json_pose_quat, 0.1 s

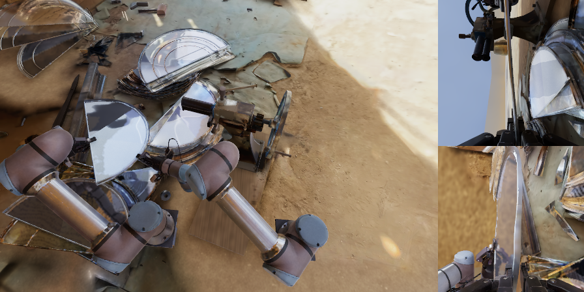R 341 475 268, 32 92 -23, -8 -22 -97, 12. L 428 756 256, 62 -78 -7, -4 5 -100, 6. Camera -185 34 1357, 50 2 -87, 8 -100 2
{"right": {"position": [0.341, 0.475, 0.268], "rotation": [0.611, -0.774, 0.133, -0.103], "gripper": 0.012}, "left": {"position": [0.428, 0.756, 0.256], "rotation": [0.225, -0.241, 0.689, -0.646], "gripper": 0.006}}

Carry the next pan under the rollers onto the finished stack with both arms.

{"right": {"gripper": 0.004}, "left": {"rotation": [0.226, -0.241, 0.689, -0.645], "gripper": 0.000}}
